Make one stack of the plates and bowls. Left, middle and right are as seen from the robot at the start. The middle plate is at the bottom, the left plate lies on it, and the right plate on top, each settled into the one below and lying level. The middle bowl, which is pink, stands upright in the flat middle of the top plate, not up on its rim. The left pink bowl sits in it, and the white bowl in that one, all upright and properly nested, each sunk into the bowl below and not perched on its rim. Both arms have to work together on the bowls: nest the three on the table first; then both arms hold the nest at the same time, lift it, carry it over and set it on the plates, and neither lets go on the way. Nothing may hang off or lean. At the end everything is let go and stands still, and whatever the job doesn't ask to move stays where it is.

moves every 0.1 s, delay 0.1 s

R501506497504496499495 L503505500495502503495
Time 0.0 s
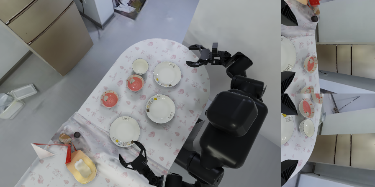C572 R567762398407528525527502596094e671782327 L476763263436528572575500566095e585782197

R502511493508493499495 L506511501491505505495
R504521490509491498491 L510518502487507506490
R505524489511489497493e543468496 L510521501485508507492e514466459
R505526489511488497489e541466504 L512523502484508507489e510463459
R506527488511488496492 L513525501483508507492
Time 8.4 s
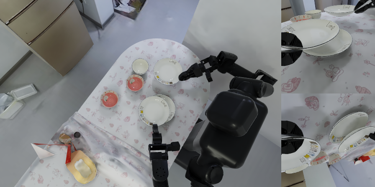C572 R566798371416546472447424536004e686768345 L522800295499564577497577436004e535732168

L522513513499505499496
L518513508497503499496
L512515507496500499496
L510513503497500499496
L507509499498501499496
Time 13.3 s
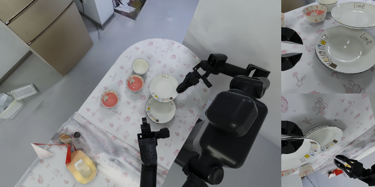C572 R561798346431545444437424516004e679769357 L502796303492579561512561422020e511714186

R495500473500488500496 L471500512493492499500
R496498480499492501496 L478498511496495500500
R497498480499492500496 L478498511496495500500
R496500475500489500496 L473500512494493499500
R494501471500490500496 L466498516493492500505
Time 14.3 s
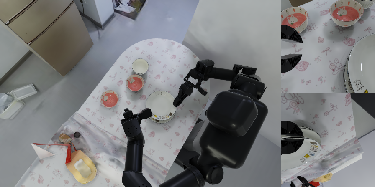C572 R556802323448546428434425500004e667775361 L475796314484591538535542416026e498702215

R498509493 L475499512495494500500
R499505497500500498496 L476500511495494500500
R500503500500500499514 L478501510496495499500
R500503500500500499507 L479502509496495499500
R502503500 L481502509496495500500
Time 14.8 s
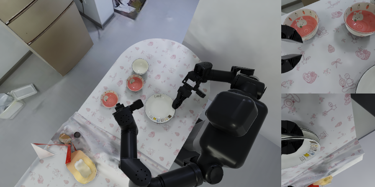C572 R554804321448547428433426500008e666777360 L464796319482594529544535417026e496701226

R504503500 L483502509497496500500
R511500500 L484503508497496500505
R517498500 L484503507497496499505
R523492501 L490506507498498500500
R525487501 L493509505
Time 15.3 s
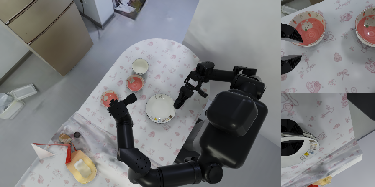C572 R558802321448547428433426500011e669775360 L456797323481595523550529418030e495702235

R518492500 L498508502
R508492505501499499507 L497505501
R503489509500499499507 L498503502
R501489511501500500505 L498504502500500500500
R501492508 L499503502
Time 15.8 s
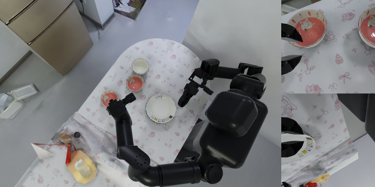C572 R564796323449546428433426500015e675770362 L455800324481596522550529419031e495704238

R501494507 L499502502
R502496506 L499502502
R501499504 L499501502
R501501501 L499503502
R502502500 L498504503
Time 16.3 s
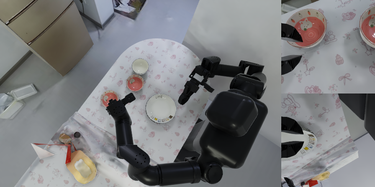C572 R563792326448546428433425500016e675769363 L455802324481596522551529419031e495705239

R502502500 L499504502499500500500
R502502501 L498504502
R502503500 L498505502
R502503500 L499504501
R502503500
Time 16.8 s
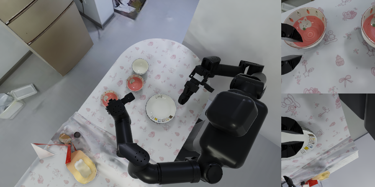C572 R563792326448546428433425500016e675769364 L454804325481596521551528419031e495707240

R502503500
R502503500
R501502500
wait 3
R492501513504500498500 L499501502500499500493
R484502526509500497500 L499503503500499500493
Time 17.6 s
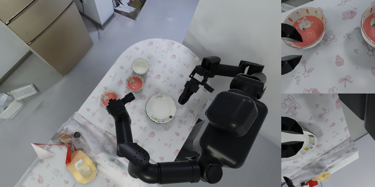C572 R563793327449548429432427499016e674768364 L454804325481596521551528418030e495707241

R484499524508500499500 L500503502500500500494
R484499523507500499500 L500503500500500500486
R482501528509500497500 L499503500500500500487
R479500533511500497500 L500504501500500500491
R485499521507500499500 L500503501
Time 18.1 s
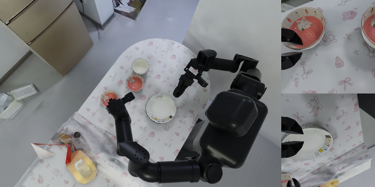C572 R555794340452562437429431487016e665767373 L453805326480596521551528419015e495708242

R485499521507501499506 L500502500500500500486
R483501527509500497506 L499500500500500500486
R479499533510500498500 L500500500500500500492
R484499523507500499500 L500500499500500500495
R485500522507500499500 L500500499500500500495
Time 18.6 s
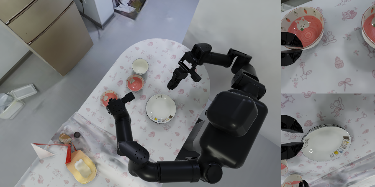C572 R547794353455572447426437477022e655766381 L453806326480596521551529419005e495708242

R482501527509500498500 L500500500500500500495
R478499531510500498500 L500499499
R485499520507500499500
R485499521507500498500 L500498499
R482501526509500497500 L500496499
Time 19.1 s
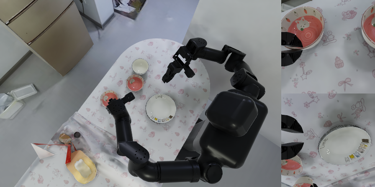C572 R540794366458581459423444469022e645764385 L453806326480596521550529419005e495708242

R478498530510500498500 L500494500
R485498520506500499500 L499494500
R485499521507500499506 L499487500
R482501527509500498506e478487509 L499479500
R478499530510500498500e474483511 L498474502
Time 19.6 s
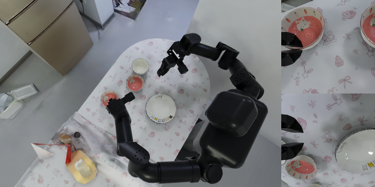C572 R531795380462588473421453460026e632761389 L454802326481596521550528418005e495706241

R486499522507500498500 L498481502
R486499521507500498500 L499480501
R482501526509499497500 L500475500
R479499530510499498500 L499468502
R485498521507500499500 L498476502
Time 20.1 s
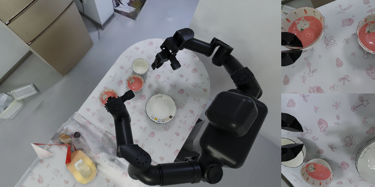C572 R523795394466593488419465453027e621755392 L454791326481596521550528418005e496702239

R485501520506500498500e482485504 L498488501
R483504522508500498500e479484503 L500497500
R483503523508500498500
R486503517506500498500 L500498500
R490507510503500499500 L499498500
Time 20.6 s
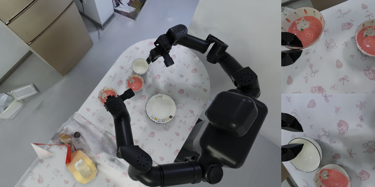C572 R515797405469595500418474450027e612749392 L454789326480596521550528418005e496700238

R493510503 L499498500
R496511501 L500498500
R496508500 L500498500
R496506500 L500498500
R497506500 L499498500
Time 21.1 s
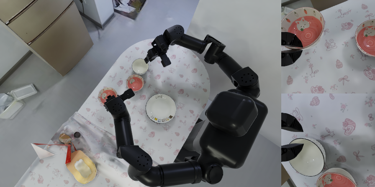C572 R513801407469595501418474449027e608749391 L454789326480596521550528418005e496700238

R497506500501500500500 L499498500
R497506500 L500498500
R496506499 L500498500
R498504499 L499498500
L499498500
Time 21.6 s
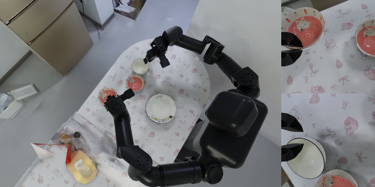C572 R512804407470595502418475449027e607749391 L454789326480596521550528418005e496700238

hold
hold
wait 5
R500501500500500499496 L510500508500504500495
R499502499 L521499516500508500495
R499503499500500500486 L529499522500512500495
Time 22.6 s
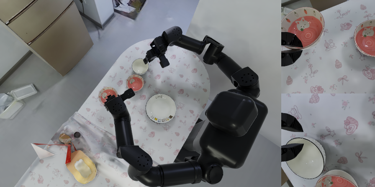C572 R512804407470595502418475449026e607749391 L456788328481596522548528417005e496700239

R499503499500500500487 L530500523500513500495
R500503500500500500491 L530501523500513500495
R500503500 L521502515500508500495
R501502500500500500486 L521502515500508500495
R501502500500500500486 L525502519500511501495
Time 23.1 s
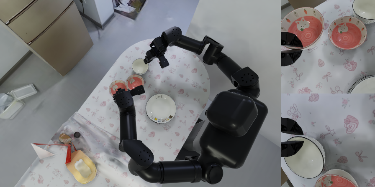C572 R511804407469595502418475449011e606749390 L469788338486596525532529410005e497699244

R501502500500500500492 L531501524500513501495
L522502516500509500495
L521504515500508500495
L524505518500510500495
R501500500 L531505523500513500495
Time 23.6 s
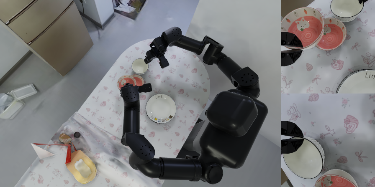C572 R511805406469595502418474449003e606749390 L481788346490596527515529406005e498699249

L518504514500508500495
R501497500 L511517508501504500495
R501493500 L508530507501503500495
R500493501 L509529504499503500495
R498479501 L504523500
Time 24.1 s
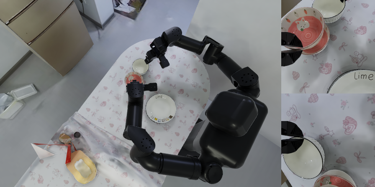C572 R512804406470595502418475449003e606749391 L489795353493595530504530405005e498703255

R498465501 L500519500
R496467502 L500517499
R497469502 L501512498
R499465501 L500507499
R497461502 L500505500
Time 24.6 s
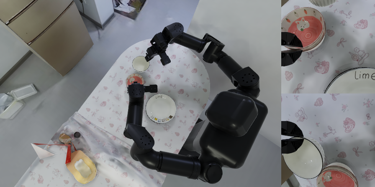C572 R512790406471596501418476449003e606745392 L490802353493595529504530405005e498706257

R496476502 L500504499500500500514
R498491501 L499503499500500500506
R499497500e503490505 L500501498500500500506
R499497500e504489506 L500500498
R500497502 L501488494500502500506
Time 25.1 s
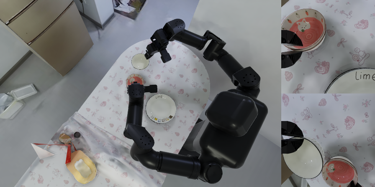C572 R512785406470595502418475449003e606742393 L490802353493595530504530405012e498705255

R499497500 L501475490500502501505
R499497501 L493473486501509505507
R499497501 L489479484501515508505
R499497501 L490492487500510505500
R499497501e501492503 L492494489500509504500
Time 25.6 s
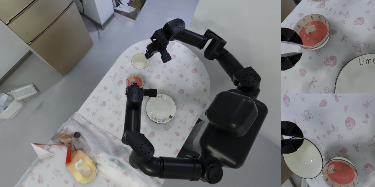C572 R512785406470595502418475449003e606740394 L486791348491594533488531406019e497700249

R499497501e502491504 L491494488500511505500
R499496502 L489493488500509505500
R498496500 L493496492500506504500
R498496500 L495498493500505503506
R499497500 L496498493500505503505
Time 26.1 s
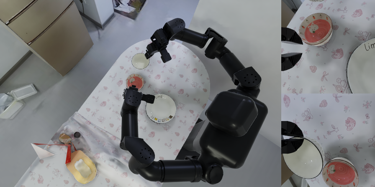C572 R512785406470595502418475449003e607739395 L483787344489593535472531409021e497697244

R499496500 L496499493499505502500
R498496500 L497499494499505502500
R499497500 L495499495500504502500
R499497500 L496499494500503502500
R499497500e501493503 L495499494500503502500
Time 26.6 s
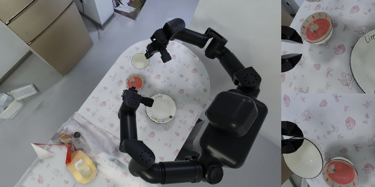C572 R512785406470595502418475449003e607739395 L481785342488592536464530412024e497696242

R499497501e501492503 L498501496
R499497502 L499503497
R498496501 L500503498
R499497501 L500503498
R499497500 L500503498
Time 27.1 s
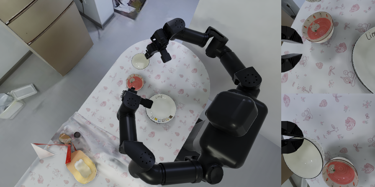C572 R511785406470595502418475449003e607737396 L480785341488592537462530413024e497696241

R499497500 L500503498
R499497500 L500503498
R499497501 L500502498
R499497501 L501502499
R499497500
R499497500
R499497500
R499497500
R499497501
R499498501
R499498501
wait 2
R495498493500496500497
R491497485500493500497
R485497474500489500497
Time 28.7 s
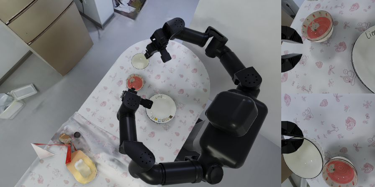C572 R510784405470595501419475446003e606737395 L480785341488592537462530413024e497696241

R483499468500486501497
R487499475500489501497
R488500476500490500497
R485500472501488500497
R486499473500489500497
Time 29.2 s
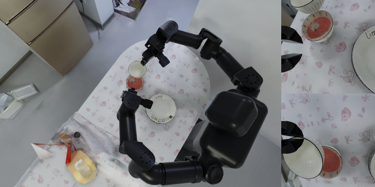C572 R503784391470595495432475431003e597735392 L480785341488592537462530413024e497696241

R488507477500490500497
R487515476500489500497
R491514480500491500497
R496519492500496500497
R499529500
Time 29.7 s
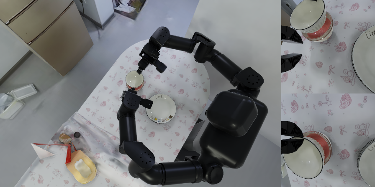C572 R497788380470595489446474420003e588734386 L480785341488592537462530413024e497696241

R501528497
R501520497
R499510499
R500507499
R501504499500500499514 L502503505500500500505
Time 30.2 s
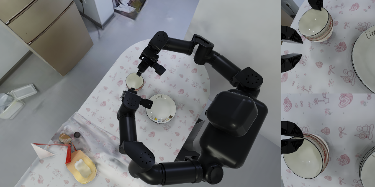C572 R497798380471595489446474420003e588737385 L480785341488592537462530413024e497696242

R501502499500500500508 L503506509500500500505
R501500500500500500512 L507511516500501500511
R502498501501500500508 L508513521500500500509
R502498501501500499519 L508517522500500500511
R501499500500500500516 L505518518500500499507
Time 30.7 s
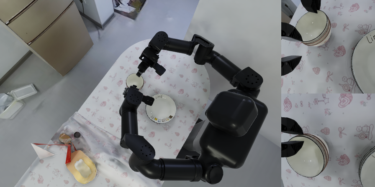C572 R497797380471595490446475420017e589737385 L483790347487592536461529413035e498698248

R500500500500500500511 L503513511
R500502501500497501509 L500511508
R499504502500494503506 L499511507
R499503503500495503500 L500511506
R500502502 L500507504
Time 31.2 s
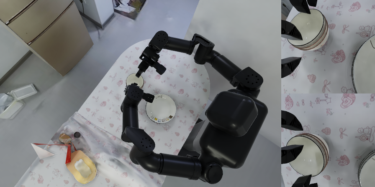C572 R496798380468594487452472417035e588737385 L484797352488592536461529413040e498703254

R500505503501497501506 L499506503
R499507503501496501506 L498506503
R499507502500496501505 L499507503
R498506500500496501500 L499507502
R498507501501496501500 L499506502
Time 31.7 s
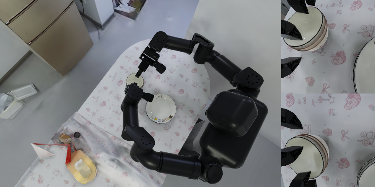C572 R496800381466593485457471414040e588735385 L483800354488592537461529413040e499705257

R498507500501496502500 L499506502
R500505500 L500505502
R501503500 L500503500
R502503501
R502503501
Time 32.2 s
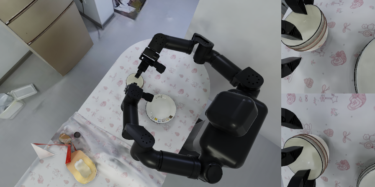C572 R494801380464592485461470413041e587735385 L483802355488592536461529413040e499706258

R502503501
R502503501
R502503501
R502503501
R501502501
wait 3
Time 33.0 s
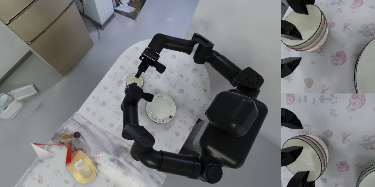C572 R495802381465592485461471413041e587735385 L483802355488592536461529413040e499706258

hold
R499505499500500500496 L500505502
R498511498 L500510504
R497513497500500500484 L500513505500500500484
R497513497500500500486 L499512504500500500484
R498508498500500500465 L499507502500500500463
R499504498499500500471 L500502501500500500470
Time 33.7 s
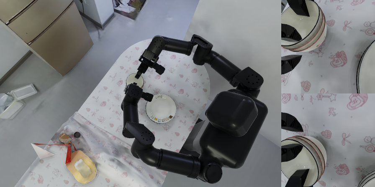C572 R494806380465592485462471412023e586736384 L483807356488592537461530413024e499709260

R499501500500501500482 L500500500499500500482
R500501501501501499487 L500499498499500500484e498505497
R500497501500500500487 L500494498499500500484e498502494
R500492501500500500487 L500490499500500500484
R501479501 L502478500
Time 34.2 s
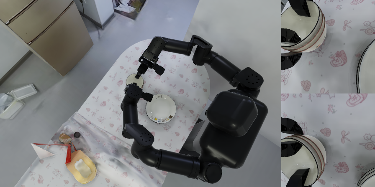C572 R494806379465592484462470413014e586736384 L483806356488593536461529413016e499710259

R501468501 L501466499
R505463497 L505461494
R510463491e517495515 L511461489
R507479494e512495511 L507476493
R501493501 L501490499
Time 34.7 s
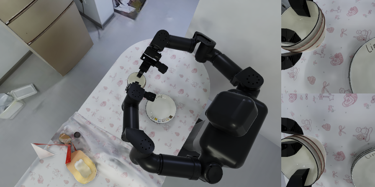C572 R497792376465592483461470413014e590734387 L486792353488593536461529413016e498703253

R500498503 L500497501
R500499503 L500498501
R500499503 L500498501
R499499503 L499497500
R499499503 L499497500
R499498502 L499497501
R499498502 L499497501
R499498503 L500498501
R499498503 L500498501
R499499502 L500497500
R499499502 L499497500
R508499494 L508497492
R517499485 L516497483
R523500478 L523498476
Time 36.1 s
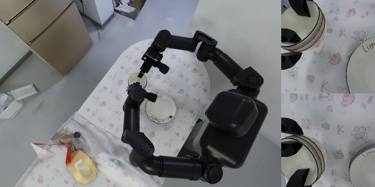C572 R500791373465592484461470413014e593735389 L489791350488592536461530413016e498701250

R525500476 L525498474
R526499476 L526497474
R516499485 L517497484
R516499485 L516497483
R521498481 L521497479
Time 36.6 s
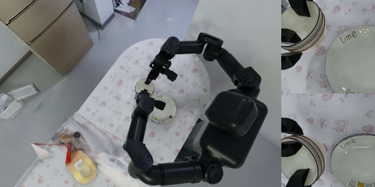C572 R510791362465592484461470413014e605742393 L500791339488592536461529413016e496699239

R526499475 L526498474
R517499485 L517498483
R517499484 L517497482
R521498480 L521497478
R526500475 L526498473
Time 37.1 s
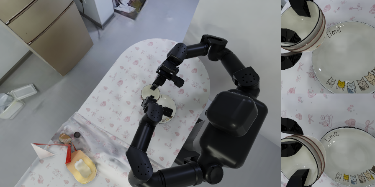C572 R522791350465592484461470413014e613746394 L511791327488592536461529413016e496698230

R517500485e511510498 L517498483
R518500485e511511497 L518499483
R521500480 L521499479
R526501475 L526500473
R516500486 L516499484
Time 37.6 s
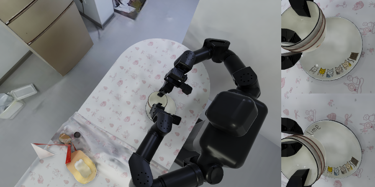C572 R531792341465592484461470413014e620751394 L520791318488592536461529413016e497699224

R513510489 L513509487
R514521487 L514520485
R515520488 L515519485
R508514495 L508514493
R501512502 L501511499
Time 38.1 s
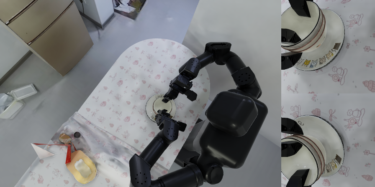C572 R538798334465592484462470413014e624755392 L527798310488592536461529413016e496702222

R501511502 L500510499
R501507502 L500506500
R500503503 L500503500
R500503503 L500502500
R500503502501501499523 L500502500500499500521
